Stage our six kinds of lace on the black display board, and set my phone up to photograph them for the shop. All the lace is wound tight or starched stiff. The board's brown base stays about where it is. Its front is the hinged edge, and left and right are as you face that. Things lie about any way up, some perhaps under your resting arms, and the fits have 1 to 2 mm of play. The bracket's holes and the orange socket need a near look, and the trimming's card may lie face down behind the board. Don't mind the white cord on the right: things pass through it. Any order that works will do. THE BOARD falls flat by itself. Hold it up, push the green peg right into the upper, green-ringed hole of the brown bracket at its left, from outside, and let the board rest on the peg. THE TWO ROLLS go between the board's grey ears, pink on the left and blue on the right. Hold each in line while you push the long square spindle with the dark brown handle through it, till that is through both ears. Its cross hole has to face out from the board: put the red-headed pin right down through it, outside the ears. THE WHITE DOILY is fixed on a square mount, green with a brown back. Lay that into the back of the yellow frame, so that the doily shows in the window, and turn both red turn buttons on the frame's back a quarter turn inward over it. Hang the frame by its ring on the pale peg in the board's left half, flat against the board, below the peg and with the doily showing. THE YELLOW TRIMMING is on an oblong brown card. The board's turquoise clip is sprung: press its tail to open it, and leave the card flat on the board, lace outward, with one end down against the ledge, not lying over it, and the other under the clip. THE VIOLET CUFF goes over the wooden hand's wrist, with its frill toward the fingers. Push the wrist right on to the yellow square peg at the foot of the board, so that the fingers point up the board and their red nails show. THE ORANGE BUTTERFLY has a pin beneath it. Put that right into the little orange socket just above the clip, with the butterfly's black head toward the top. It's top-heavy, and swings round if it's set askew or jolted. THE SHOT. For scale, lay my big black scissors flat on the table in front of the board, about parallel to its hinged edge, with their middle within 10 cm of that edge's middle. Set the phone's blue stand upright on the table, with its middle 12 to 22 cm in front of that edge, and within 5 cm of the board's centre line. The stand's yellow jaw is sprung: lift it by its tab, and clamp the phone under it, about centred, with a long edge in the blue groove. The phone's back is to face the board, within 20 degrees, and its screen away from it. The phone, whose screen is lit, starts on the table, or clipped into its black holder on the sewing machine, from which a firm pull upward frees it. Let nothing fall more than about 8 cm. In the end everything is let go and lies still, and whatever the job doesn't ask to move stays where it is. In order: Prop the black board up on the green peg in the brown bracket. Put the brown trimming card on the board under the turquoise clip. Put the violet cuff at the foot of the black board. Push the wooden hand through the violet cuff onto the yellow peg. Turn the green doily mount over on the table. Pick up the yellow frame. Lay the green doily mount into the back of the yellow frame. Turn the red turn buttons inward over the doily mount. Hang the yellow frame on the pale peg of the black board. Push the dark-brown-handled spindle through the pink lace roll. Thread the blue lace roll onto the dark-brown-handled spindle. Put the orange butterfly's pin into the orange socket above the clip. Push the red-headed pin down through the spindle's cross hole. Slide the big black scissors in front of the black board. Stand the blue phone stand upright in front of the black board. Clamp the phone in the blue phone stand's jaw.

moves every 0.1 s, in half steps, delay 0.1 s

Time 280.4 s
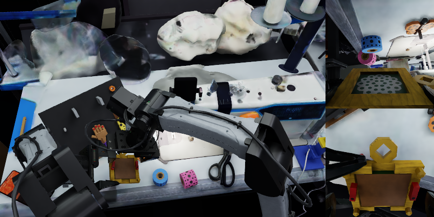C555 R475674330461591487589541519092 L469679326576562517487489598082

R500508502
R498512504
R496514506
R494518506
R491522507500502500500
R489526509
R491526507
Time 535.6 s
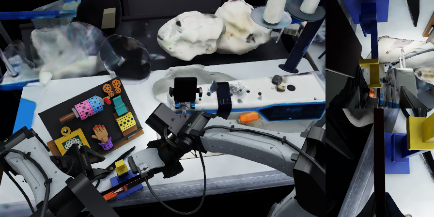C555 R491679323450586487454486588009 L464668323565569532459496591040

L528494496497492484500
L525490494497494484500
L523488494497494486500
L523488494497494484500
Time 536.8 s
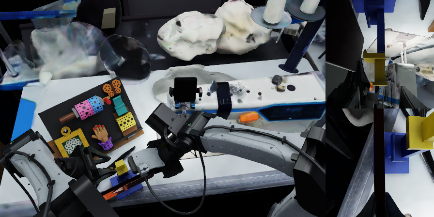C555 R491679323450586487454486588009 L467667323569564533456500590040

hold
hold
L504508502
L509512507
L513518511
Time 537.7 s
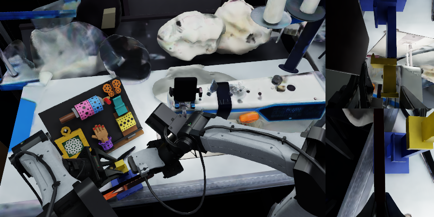C555 R491679323450586487454486588009 L472670323570564531457504590040

L500514520508498505500
L500514520508498505500
L502514520506500504500
L499510518506500504500
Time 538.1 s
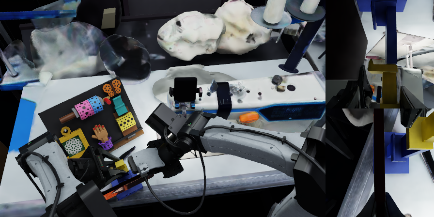C555 R491679323450586487454486588009 L474672324570564531457503590040

L495506518508498505500
L493504513508498505500
L493504511506500504500
L493502511506500504500
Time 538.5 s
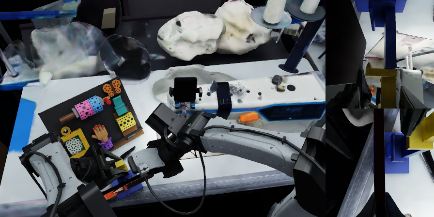C555 R491679323450586487454486588009 L474672325570564532456503590040

L493502511506500504500
L493502509506500504500
L495502508
L498500504
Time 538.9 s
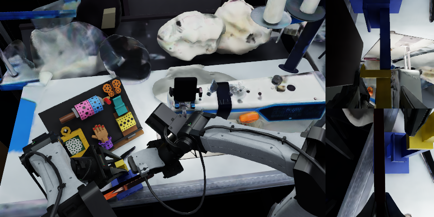C555 R491679323450586487454486588009 L473673326569565533456501590040

hold
hold
hold
L500500500500500500466
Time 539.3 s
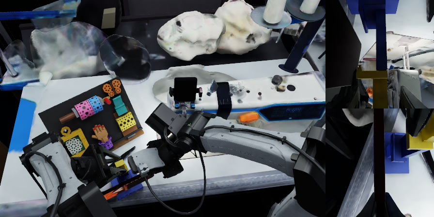C555 R491679323450586487454486588009 L473673326568565534456500590040

L500500500500500500466
L500500500500500500484
L500500500500500500491
L500500500500500500491
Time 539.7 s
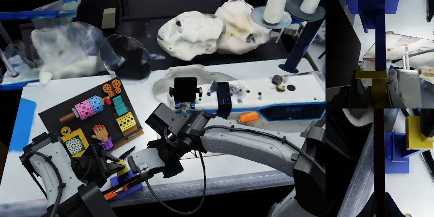C555 R491679323450586487454486588009 L473673326568565534456500590015

L500500500500500500492
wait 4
L500492500
L500484500
R500496500502500502492 L500476500
R502490500506500504492 L500468500
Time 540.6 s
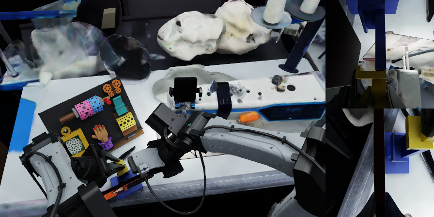C555 R491679323450586487454486588009 L473673326568565534456500590015

R502486500510502505492 L500464498
R506484498514502505492 L500464498
R508486503512502505492 L500466500
R506490504510502503492 L500468498
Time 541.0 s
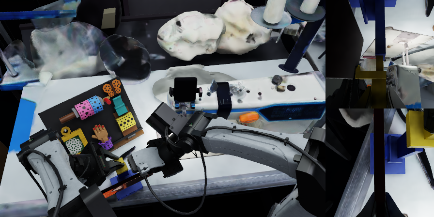C555 R490678324448585490455483588009 L473669326568565534456500590015

R502494506506502500492 L500470500
R501498508 L500476500
R501498510 L500482500
R501498510 L500486500
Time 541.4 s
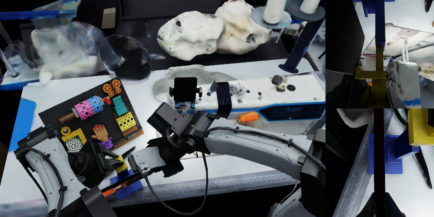C555 R490677324447584491455481587009 L473667326568565533456500590015

R499498510 L500486500
R499498508 L500486500
R499496508 L500486500
R499498508 L500488498
R499496508 L500492500
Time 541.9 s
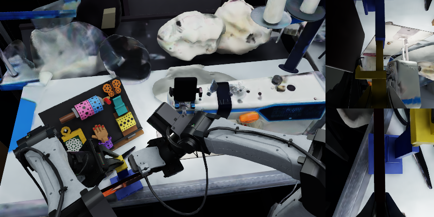C555 R490677324447584491455481587009 L473666326568565533456500590015

R499498508
R500498506
hold
hold
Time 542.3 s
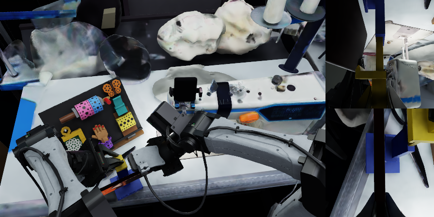C555 R490676325447585493456480587009 L473665326568565533456500590015

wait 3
R498500504
R493498507
R491498511
R493500511
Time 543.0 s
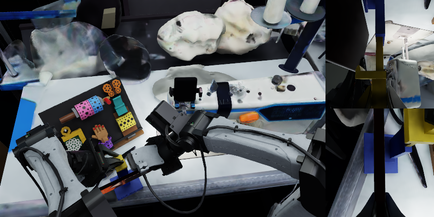C555 R489676326447585493455479587009 L473665326568565533456500590015

R497502510
R499502508496500500492
R499502508
R497502508
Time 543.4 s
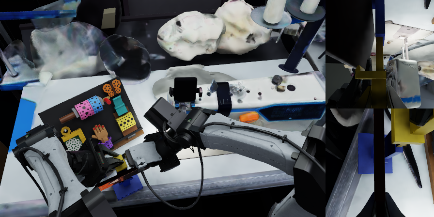C555 R488676328447585494456479587009 L473665326568565533456500590016

R498504502494498498492
R496504500492498497492
R498504500492498499492
R498504498492500499492
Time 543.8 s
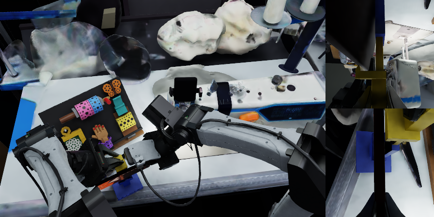C555 R488677329449586493455481587009 L473665326568565533456500590016

R498504498492500501492
R498502498492500501492
R498504498492498499492
R496502498490498499492
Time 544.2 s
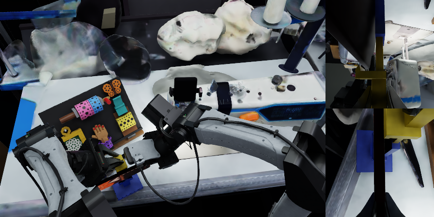C555 R488678330450586491455483588009 L473665326568565533456500590016

R496502500490500499492
R498502500488500499492
R498502500488500499492
R498504500486500499492
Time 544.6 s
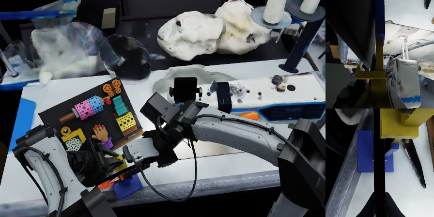C555 R488678330451586488455487588009 L473665326568565534456500590016

R498504500488500497492
R498504502488500497492
R498506502488500497492
R498506502486500497492
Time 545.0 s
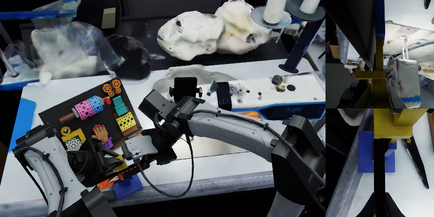C555 R487678331453587484455492589009 L473665326568565534456500590016

R498506502488500497492
R498506500490500497492
R498506500490500497492
R500506502490500497492
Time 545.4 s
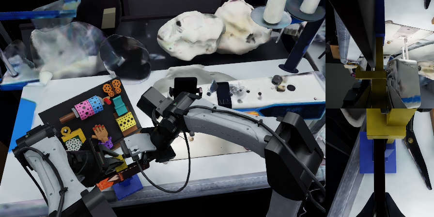C555 R487678331454587480455496589009 L473665326568565534456500590016

R500506500492500497492
R500506500
R500506500
R502506500
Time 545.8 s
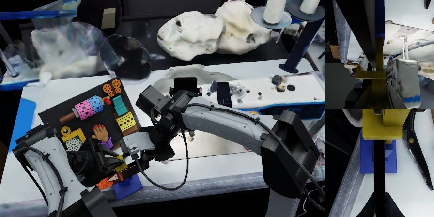C555 R486678331455587478454499589009 L473665326568565534456500590016

R502506500
R500506498
R500506498
R500506498
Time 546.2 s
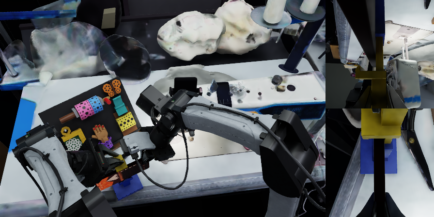C555 R486678331455586477455499589009 L473665326568565534456500590016

R500506498
R500504498
R500504498
R502504498
R502504498
R502504498
R500504498
R502504500
R502504500
R502504500
R502504498
R502504500
R502504500
R502504500
R502504498
R502504500
R502504500
R504510500 L500506500
R508514499498500496492 L500510500
R508514499 L500510500
R506512498 L500516500
R506512498 L500520500
R506510498 L500524500
